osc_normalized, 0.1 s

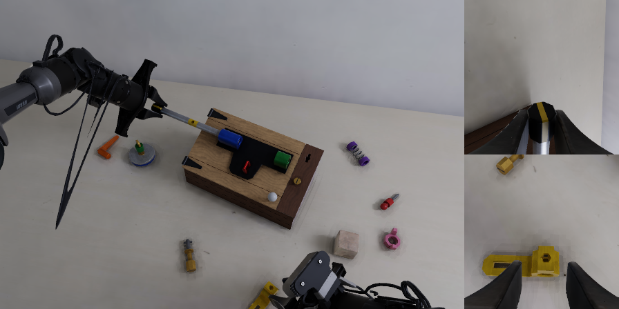R 202 -115 55, 28 66 -70, 85 -50 -13, 33. L 523 209 122, 45 -40 -80, 79 -24 56, 20. Camera 9 -63 697, 59 12 -80, 20 -98 0

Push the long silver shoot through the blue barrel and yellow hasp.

[0.006, 0.020, -0.017, 0.003, -0.005, 0.002, 0.36, 0.000, 0.000, 0.000, 0.000, 0.000, 0.000, 1.00]
